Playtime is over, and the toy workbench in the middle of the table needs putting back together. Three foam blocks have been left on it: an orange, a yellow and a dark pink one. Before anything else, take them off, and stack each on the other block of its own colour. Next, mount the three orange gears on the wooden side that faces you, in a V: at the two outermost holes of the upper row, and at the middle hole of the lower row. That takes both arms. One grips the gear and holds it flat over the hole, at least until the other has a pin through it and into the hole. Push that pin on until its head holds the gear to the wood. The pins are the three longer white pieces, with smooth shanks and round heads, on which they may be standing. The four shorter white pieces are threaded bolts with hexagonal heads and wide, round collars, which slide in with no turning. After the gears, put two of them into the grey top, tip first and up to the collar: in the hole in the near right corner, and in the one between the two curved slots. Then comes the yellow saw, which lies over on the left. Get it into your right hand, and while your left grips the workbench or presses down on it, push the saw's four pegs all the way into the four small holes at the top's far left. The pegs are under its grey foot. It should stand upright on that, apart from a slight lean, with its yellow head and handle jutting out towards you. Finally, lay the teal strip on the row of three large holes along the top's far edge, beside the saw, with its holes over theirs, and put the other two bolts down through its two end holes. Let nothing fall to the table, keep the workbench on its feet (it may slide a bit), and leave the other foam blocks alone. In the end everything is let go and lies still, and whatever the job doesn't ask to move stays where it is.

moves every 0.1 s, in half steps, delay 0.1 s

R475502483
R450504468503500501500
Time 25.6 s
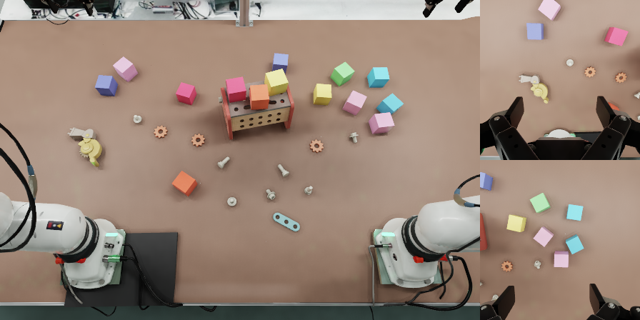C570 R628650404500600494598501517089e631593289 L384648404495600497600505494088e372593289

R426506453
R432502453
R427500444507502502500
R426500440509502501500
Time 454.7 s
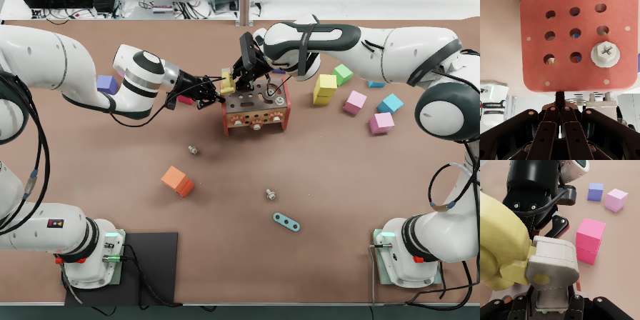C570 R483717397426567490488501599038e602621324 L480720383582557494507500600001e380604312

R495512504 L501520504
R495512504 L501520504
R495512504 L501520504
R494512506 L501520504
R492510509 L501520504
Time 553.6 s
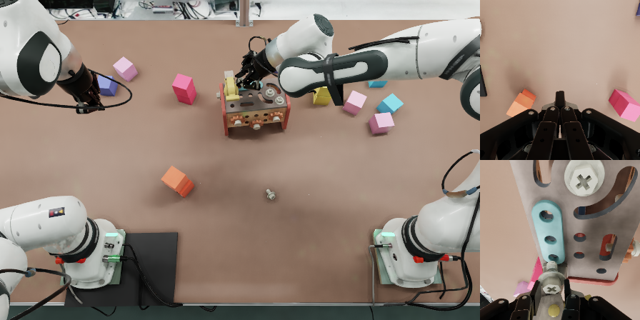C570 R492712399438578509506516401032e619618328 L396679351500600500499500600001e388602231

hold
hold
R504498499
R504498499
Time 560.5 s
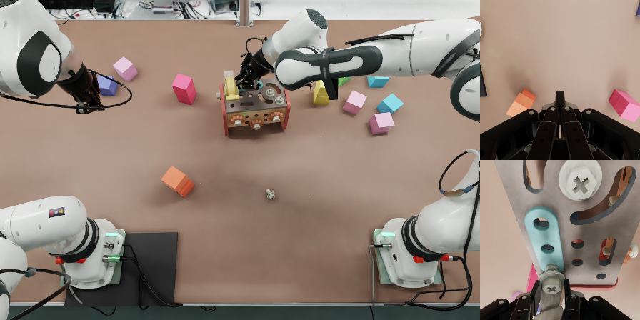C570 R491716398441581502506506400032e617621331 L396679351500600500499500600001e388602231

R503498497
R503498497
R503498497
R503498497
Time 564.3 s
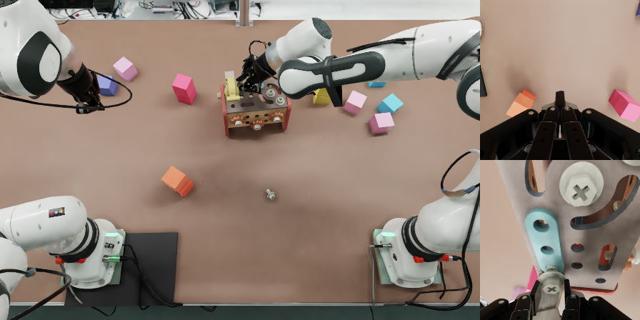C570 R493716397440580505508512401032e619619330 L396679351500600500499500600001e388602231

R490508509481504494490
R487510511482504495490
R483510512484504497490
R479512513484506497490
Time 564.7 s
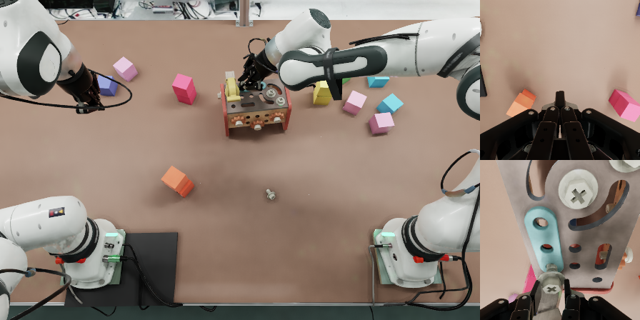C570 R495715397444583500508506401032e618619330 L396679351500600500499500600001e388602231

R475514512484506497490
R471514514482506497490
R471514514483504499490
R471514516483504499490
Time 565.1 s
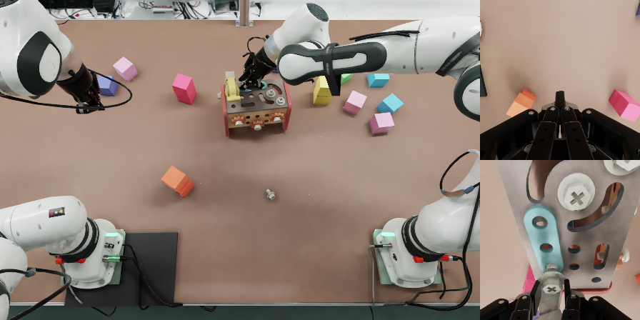C570 R495715397446584497508502400032e618620330 L396679351500600500499500600001e388602231

R471514516487504500490e470530516
R473514513490506501490e471526514
R471514509490506501490
R472512505490506503490
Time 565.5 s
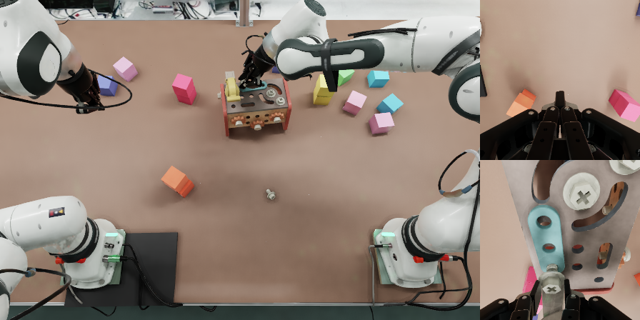C570 R495716399447585495508499400032e616622331 L396679351500600500499500600001e388602231

R474512504490506503490
R477512506492504502490
R482512504494502502490
R488512502
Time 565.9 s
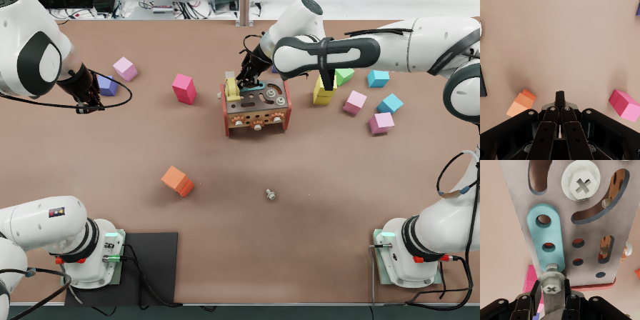C570 R492716399447584494506496400032e615623331 L396679351500600500499500600001e388602231

R496510501
R499498504
R501486504
R501482502
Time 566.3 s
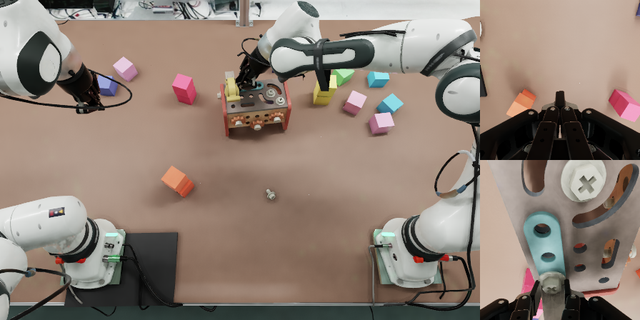C570 R491720399446584492506494400032e613625333 L396679351500600500499500600001e388602231

R502484499
R502484499
R502486499
R504488499
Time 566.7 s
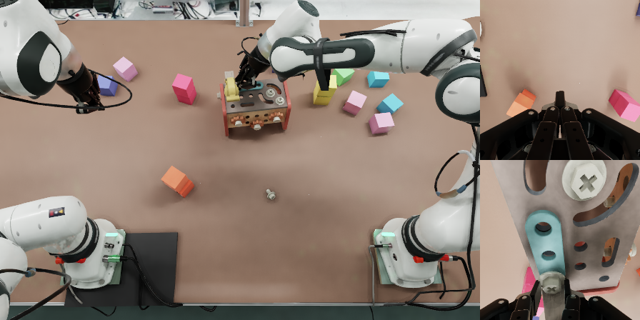C570 R491718399446584492506494400032e613625333 L396679351500600500499500600001e388602231

R506492498
R506498498
R508502498
R508506498
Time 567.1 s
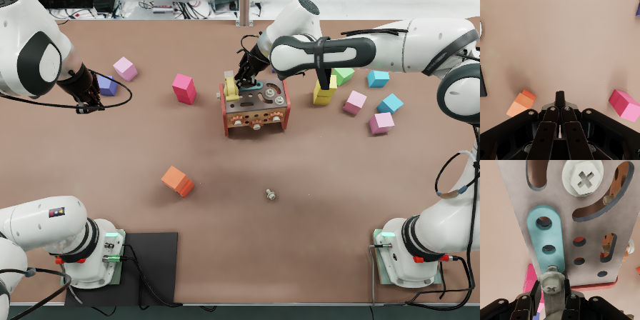C570 R491717399446584493506495400032e613624332 L396679351500600500499500600001e388602231

R507506496
R507506496
R507506496
R505504496
hold
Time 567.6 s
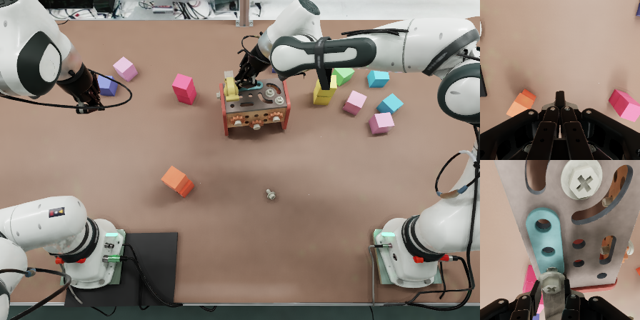C570 R491717399446584493506495400032e614624332 L396679351500600500499500600001e388602231

hold
hold
hold
hold
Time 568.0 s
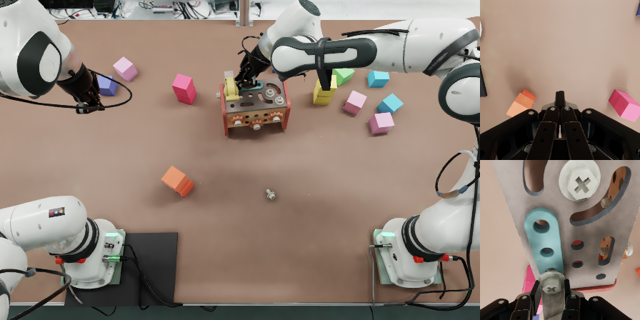C570 R491717399446584493506495400032e614624332 L396679351500600500499500600001e388602231

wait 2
R501502502
R503504501503500501490
R502506499
R502508499
R502508499
R502510499
R502512499
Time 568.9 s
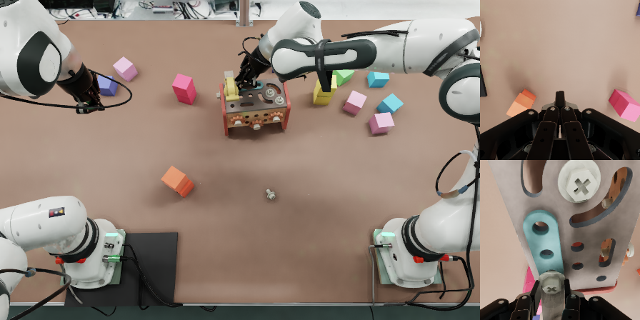C570 R492718399446584494505496400032e614624332 L396679351500600500499500600001e388602231

R502516499
R502514499
R502512499
R502512499
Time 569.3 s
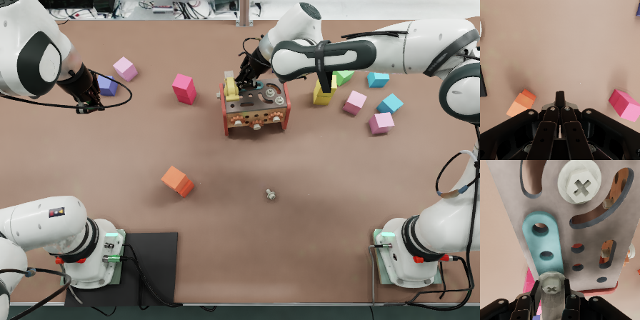C570 R492719399445584494505496400032e614624332 L396679351500600500499500600001e388602231

R502512499
R502512499
R502510499
R500510500
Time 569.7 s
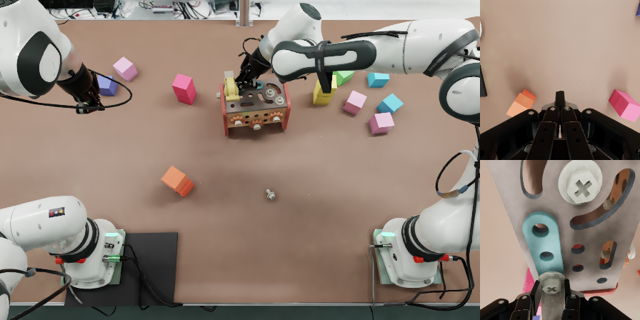C570 R492719399445584494506497400032e614624332 L396679351500600500499500600001e388602231

R500508500
R500508500
R498506501
R498504501
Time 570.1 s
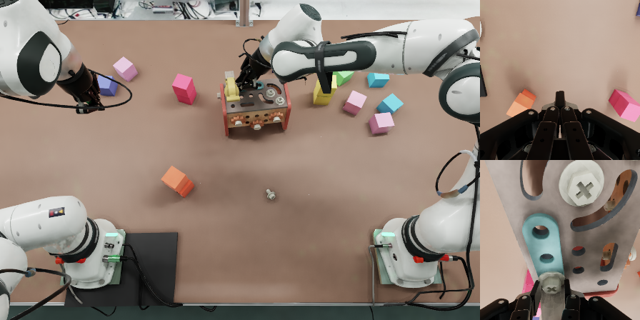C570 R492720399446584494506496400032e614624332 L396679351500600500499500600001e388602231

hold
hold
R496500501502498499515
R496500501502498499515
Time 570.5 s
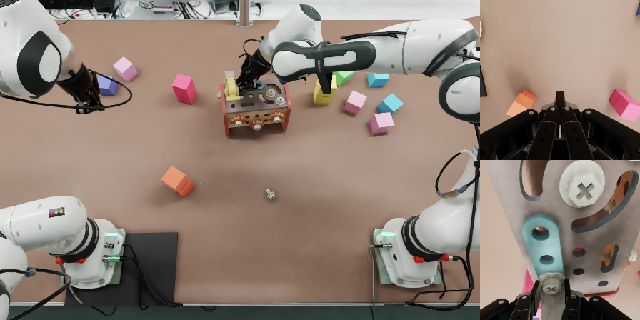C570 R492720399446584494506496400032e614624332 L396679351500600500499500600001e388602231

R496500501500500500515
R497498503500500500508
R495494504
R493492504
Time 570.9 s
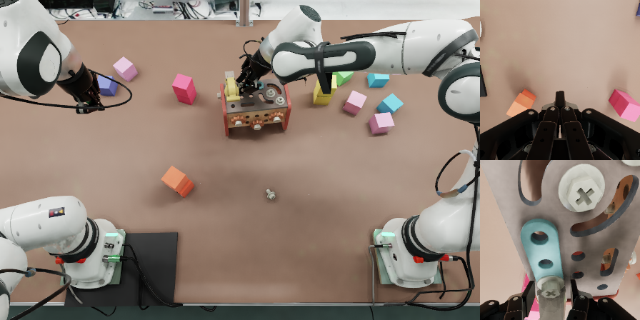C570 R493721398446584493506496400046e614625333 L396679351500600500499500600001e388602231

R493490504
R493490504
R494492502
R496496501
hold
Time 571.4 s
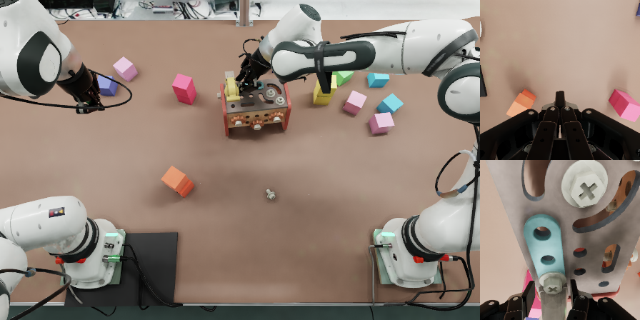C570 R492720399446584494506496400046e614625333 L396679351500600500499500600001e388602231

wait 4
R523472499502498499500
R543444497504496499500
R560440472516486497500
R575444446526476496500
